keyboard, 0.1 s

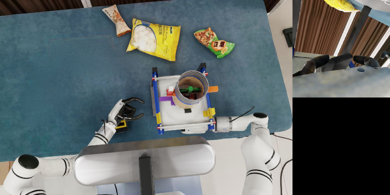R 136 991 203, -48 -9 87, -83 37 -41, 47, tips 0 94 126, -12 135 148, -18 69 92, -34 75 80, -50 77 69. L -16 988 182, 97 -24 11, -1 38 92, 49, tips 0 92 126, 16 134 147, 21 69 88, 37 74 78, 53 78 69. Camera 1119, 0 97 23, 100 0 0

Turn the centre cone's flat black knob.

R> x16 thumb 0 1 -2 index 0 -3 0 L> z6
